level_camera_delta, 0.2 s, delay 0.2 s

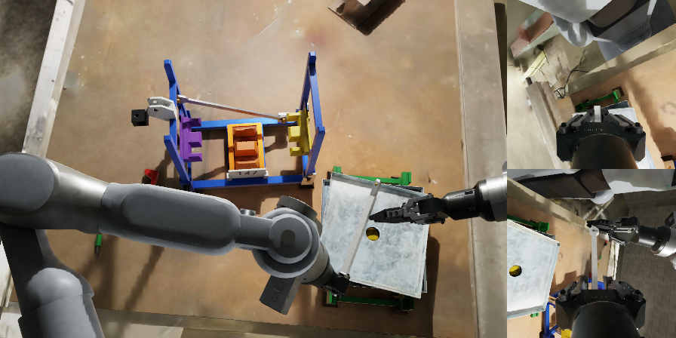R 227 861 198, -85 52 -5, -51 -86 -7, 29. L 161 923 74, 41 89 -17, -78 45 45, 12. Camera 1149, 0 95 32, 100 0 0

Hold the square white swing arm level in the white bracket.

R481514497500500500499 L500500500500500500488
